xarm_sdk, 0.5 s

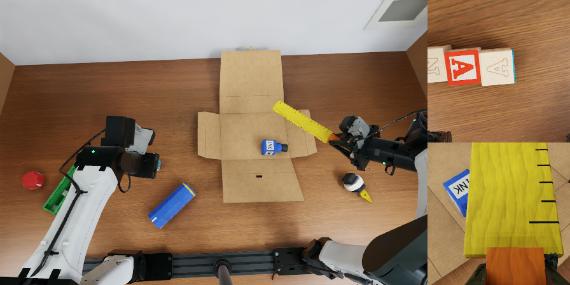R 301 -313 192, 52 59 -62, 76 -65 1, 20. L 279 214 116, 25 -9 -96, -21 -98 3, 58. Camera 68 20 797, 37 -1 -93, -4 -100 -1
right.set_servo_cartesian([300.6, -312.5, 191.7, 178.8, -52.0, 50.2])
right.set_gripper_position(167)
left.set_servo_cartesian([278.7, 213.7, 116.2, 178.0, -15.5, -11.5])
left.set_gripper_position(491)

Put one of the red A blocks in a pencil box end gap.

right.set_servo_cartesian([300.5, -312.4, 191.7, 178.7, -52.0, 50.3])
right.set_gripper_position(132)
left.set_servo_cartesian([301.9, 235.1, 125.1, 179.8, -11.8, -0.9])
left.set_gripper_position(490)
